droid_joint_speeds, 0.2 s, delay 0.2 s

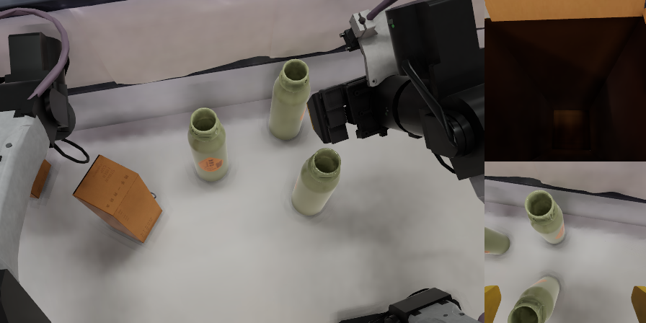R joints 10 71 81 -66 0 0, 293 -178 276, 55 10 -83, 17 -98 0, 93. L joints -3 98 76 -54 -45 -64, 364 329 165, 21 70 -68, 93 -35 -7, 66. Camera 46 18 802, 34 -6 -94, -18 -98 0

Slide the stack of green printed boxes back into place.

[0.00, 0.00, 0.00, 0.00, 0.00, 0.00, 0.00, -0.14, 0.32, 0.27, -0.45, -0.06, -0.69, 0.36]
